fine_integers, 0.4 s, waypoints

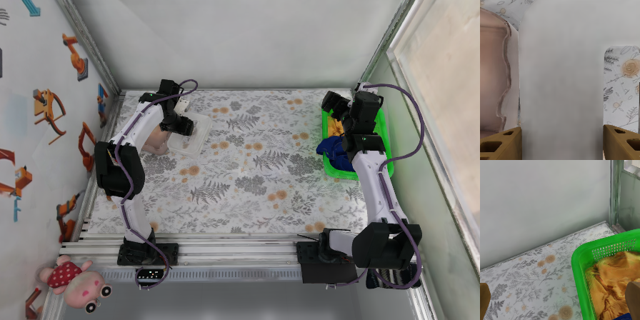R 404 -346 317, 92 -15 -36, -26 -93 -26, 93. L 436 215 132, 30 -9 -95, -28 -96 0, 52. Camera -164 -1 952, 49 -1 -87, -1 -100 1
40413,-34604,31655,-24723,5658,-17313,9300,43600,21521,13229,30262,-4383,4912,5249

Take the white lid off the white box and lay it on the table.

40414,-34607,31674,-24718,5659,-17321,9300,37047,6244,14393,30467,-2227,6093,3952
